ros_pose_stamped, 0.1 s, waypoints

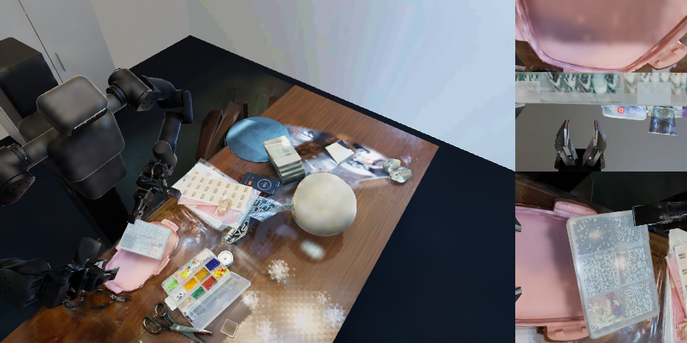R 245 -210 125, -15 62 -77, 99 14 -8, 45. L 153 -35 96, 30 -92 -24, 14 -20 97, 23. Camera 891 -300 1148, -36 53 -77, 82 57 1
right_pose: {position: {x: 0.2451, y: -0.2100, z: 0.1248}, orientation: {x: -0.626, y: -0.703, z: -0.190, w: 0.279}}
right_gripper: {position: 0.0452}
left_pose: {position: {x: 0.1532, y: -0.0354, z: 0.0958}, orientation: {x: 0.772, y: 0.151, z: 0.077, w: 0.613}}
left_gripper: {position: 0.0232}

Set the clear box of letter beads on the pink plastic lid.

right_pose: {position: {x: 0.2445, y: -0.2067, z: 0.1246}, orientation: {x: -0.614, y: -0.714, z: -0.185, w: 0.282}}
right_gripper: {position: 0.0440}
left_pose: {position: {x: 0.1411, y: -0.0429, z: 0.0894}, orientation: {x: 0.778, y: 0.143, z: 0.059, w: 0.609}}
left_gripper: {position: 0.0000}
